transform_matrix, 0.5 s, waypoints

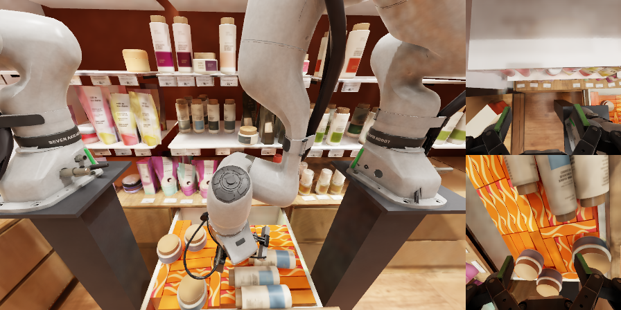R -100 7 349, 28 4 -96, -93 26 -26, 91. L 137 683 956, 49 -1 -87, 1 -100 2, 91. Camera -427 -3 851, 89 -3 -46, -2 -100 1
right matrix: -0.239 -0.930 0.280 -0.100 -0.965 0.260 0.042 0.007 -0.112 -0.260 -0.959 0.349; gripper: 0.091
left matrix: 0.873 0.014 0.487 0.137 0.022 -1.000 -0.011 0.683 0.487 0.020 -0.873 0.956; gripper: 0.091

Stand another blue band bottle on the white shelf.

right matrix: -0.093 -0.992 0.088 -0.124 -0.993 0.087 -0.075 0.007 0.067 -0.095 -0.993 0.295; gripper: 0.090
